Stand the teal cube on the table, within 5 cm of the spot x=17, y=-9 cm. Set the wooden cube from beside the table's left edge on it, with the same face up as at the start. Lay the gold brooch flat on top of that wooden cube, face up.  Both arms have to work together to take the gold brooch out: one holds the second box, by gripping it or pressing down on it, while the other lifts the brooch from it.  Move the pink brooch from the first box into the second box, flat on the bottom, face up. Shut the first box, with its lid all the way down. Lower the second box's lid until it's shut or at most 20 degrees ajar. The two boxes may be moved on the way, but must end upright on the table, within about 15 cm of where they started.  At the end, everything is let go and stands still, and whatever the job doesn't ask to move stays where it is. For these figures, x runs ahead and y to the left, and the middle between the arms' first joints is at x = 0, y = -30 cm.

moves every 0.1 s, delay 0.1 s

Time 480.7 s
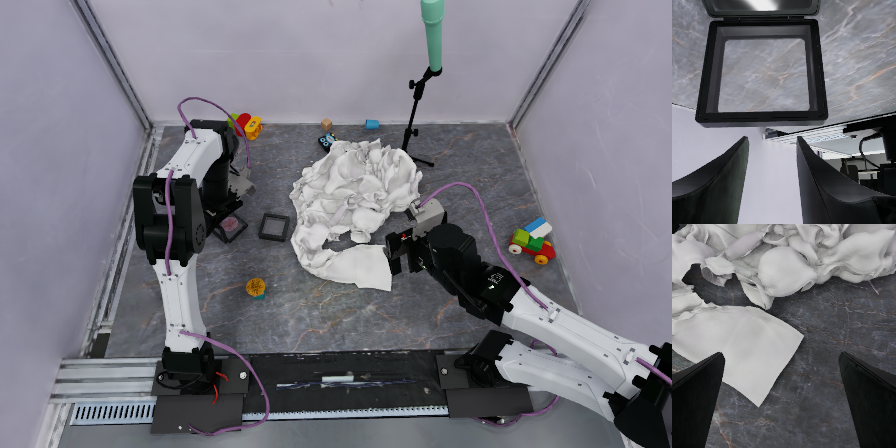C559 R538685352461544581590498544086 L421705368478593471578499438035

hold
hold
hold
hold
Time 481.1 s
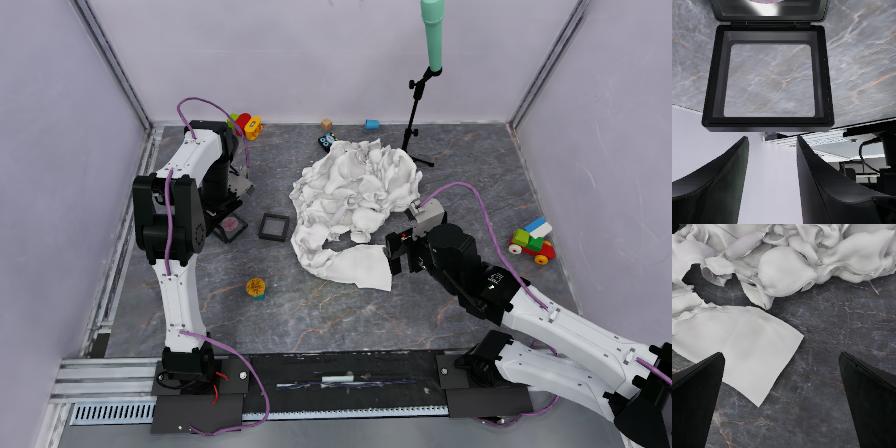C559 R538685352461544581590498544086 L421706369478593472579500439035

hold
L501498500
L501498500
L501498500
L501498500
L500498500
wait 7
L500504500
L500510499500499500500
L502512503
L505512507
L508510513
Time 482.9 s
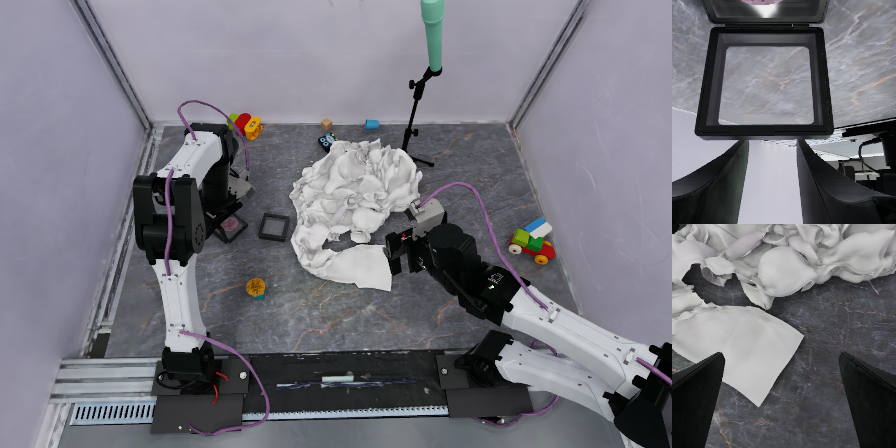C559 R538685352461544581590498544086 L421707368478593471579500439035

L512510517
L515513520
L517516518498499499500
L519518514499499497500
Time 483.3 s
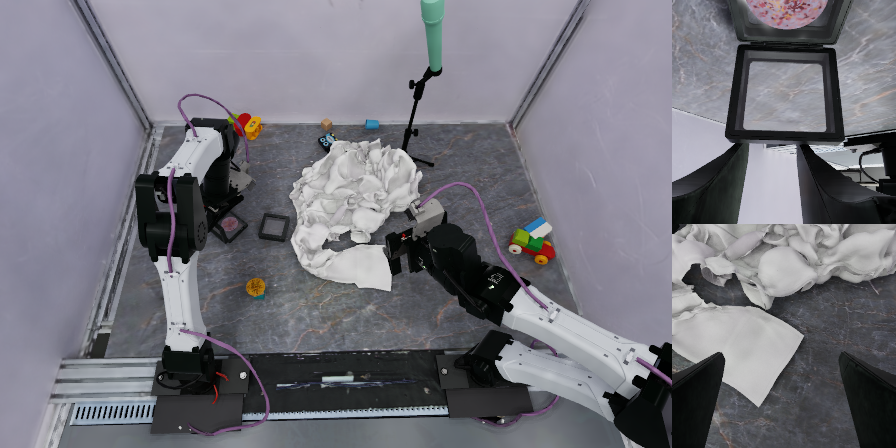C559 R538685352461544581590498544086 L422707373478594475580503440035

L520520514502499494500
L519522513505500492500
L520524516508500490500
L520524516509500490500
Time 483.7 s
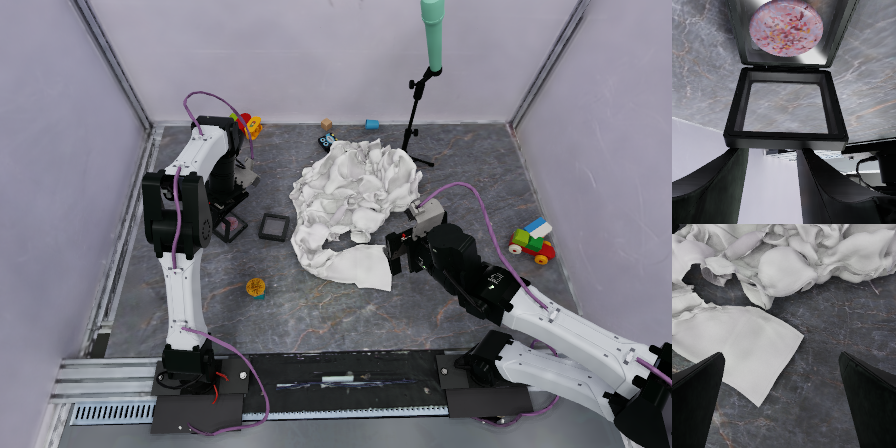C559 R538685352461544581590498544086 L424709377480595478580503441035

L519521516510501489500
L518515516511501489500
L517511516513501489500
L515508516513501489500
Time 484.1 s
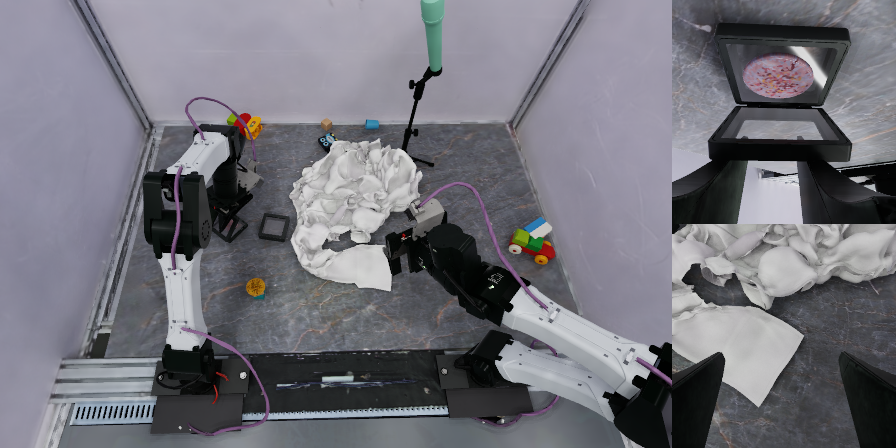C559 R538685352461544581590498544086 L427716378486598483581501442035

L514507515513502489500
L514508516512503489500
L512510515511503490500
L510508514509502492500
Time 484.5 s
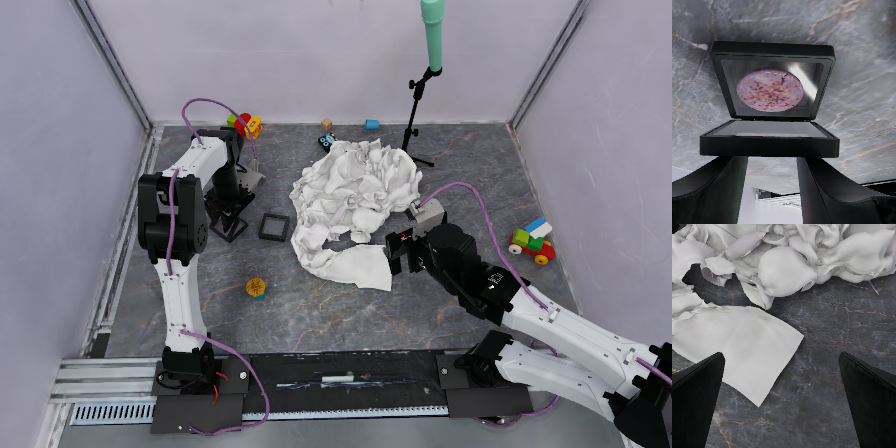C559 R538685352461544581590498544086 L429717379492599491581501442035

L508506513507502493500
L506503511505502494500
L505502510505502495500
L505502508504502496500
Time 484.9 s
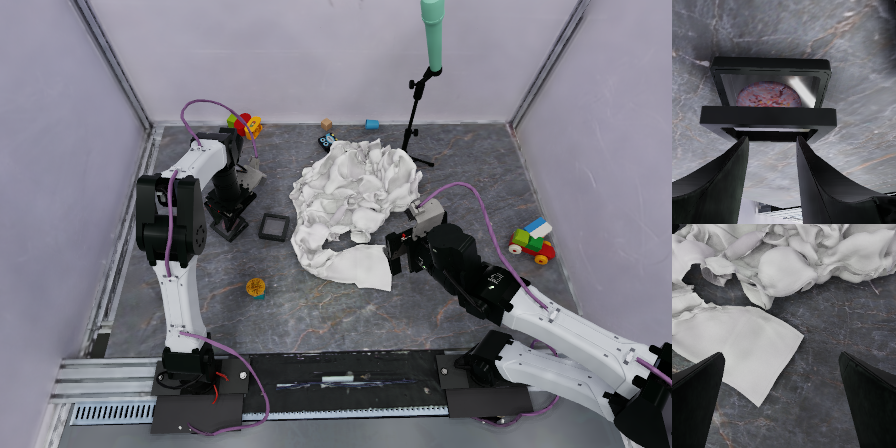C559 R538685352461544581590498544086 L430718380495600495581501441035

L505501508504502496500
L504501507503501497500
L503500505502501497500
L502500502
